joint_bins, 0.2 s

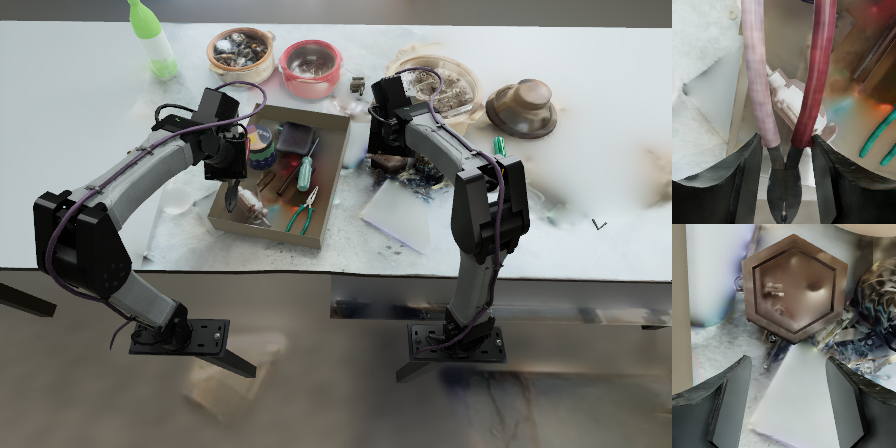R joints 22 111 90 -36 16 23, 449 -167 109, 59 -6 -81, -11 -99 0, 59. L joints -19 92 75 -47 -11 -20, 345 209 134, 48 3 -88, 5 -100 -1, 38. Camera -150 -46 845, 46 1 -89, 2 -100 0

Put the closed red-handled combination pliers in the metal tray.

116 123 122 132 120 117 175 117 139 140 125 125 121 0
